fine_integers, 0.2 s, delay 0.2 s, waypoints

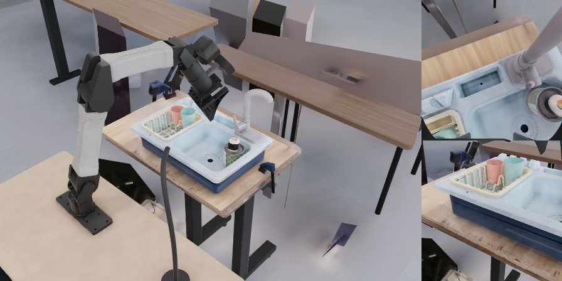R 421 -94 156, 48 -18 -86, -37 -93 -1, 56. Camera -373 -860 881, 58 55 -60, 69 -73 0
42145,-9399,15559,28959,-5535,8047,5621

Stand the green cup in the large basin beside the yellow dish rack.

40896,-3704,16559,27281,-9327,7254,5918
